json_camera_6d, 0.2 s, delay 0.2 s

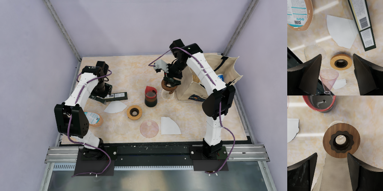R 159 -83 897, -39 44 81, 2 -88 48, 62. L -221 18 926, -18 43 88, 32 -82 47, 64. Camera 942, -4 -51 -86
{"right": {"position": [0.159, -0.083, 0.897], "rotation": [-0.923, -0.205, -0.327, 0.024, -0.877, 0.481], "gripper": 0.062}, "left": {"position": [-0.221, 0.018, 0.926], "rotation": [-0.930, -0.367, -0.007, 0.321, -0.823, 0.469], "gripper": 0.064}}

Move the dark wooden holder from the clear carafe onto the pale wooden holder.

{"right": {"position": [0.158, -0.066, 0.908], "rotation": [-0.932, -0.189, -0.310, -0.001, -0.853, 0.521], "gripper": 0.063}, "left": {"position": [-0.220, 0.016, 0.927], "rotation": [-0.931, -0.365, -0.011, 0.321, -0.831, 0.455], "gripper": 0.064}}
